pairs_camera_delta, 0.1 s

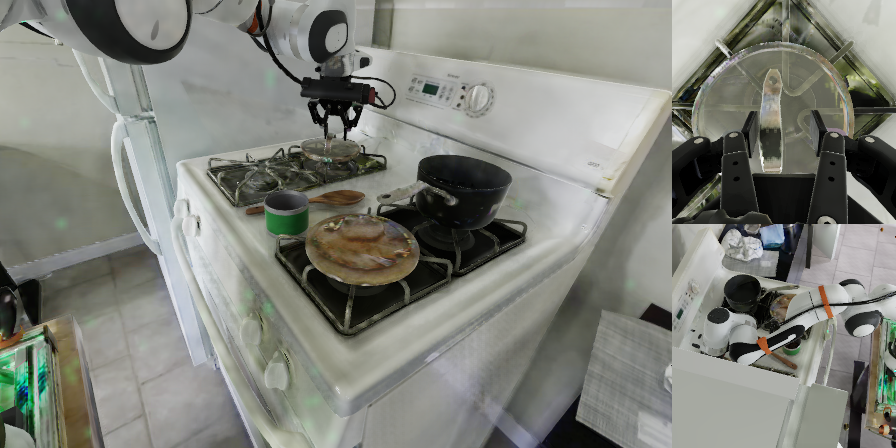R -1 -238 886, 0 68 73, 98 13 -13, 49. Camera 354, 4 -84 -53

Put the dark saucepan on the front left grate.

position x=+2 y=-20 z=-17 rotation rx=+0.3 ry=+0.1 rz=+0.0 grip=-1
